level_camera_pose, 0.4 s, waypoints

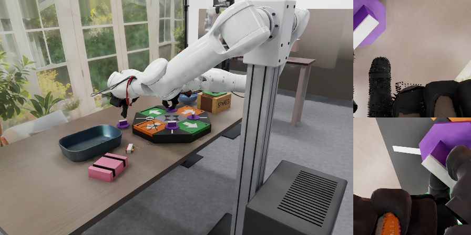R -31 488 1328, 1 100 0, 76 0 -65, 10, tips 0 -145 189, 7 -148 180, 0 -131 118, 8 -123 102, 20 -127 101. L -262 486 1215, 5 99 -12, -39 12 91, 28, tips -31 142 190, -14 168 184, -19 132 96, -3 134 89, 8 132 78. Camera 550, 0 38 92, 100 0 0
R492622582501600500576500435010t500500500i500500500m500500500r500500500l500500500 L434622554505599488461512591028t500500500i500500500m500500500r500500500l500500500

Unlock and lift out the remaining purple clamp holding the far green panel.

R492622582500600500592500461000 L435622554505599489461513591030
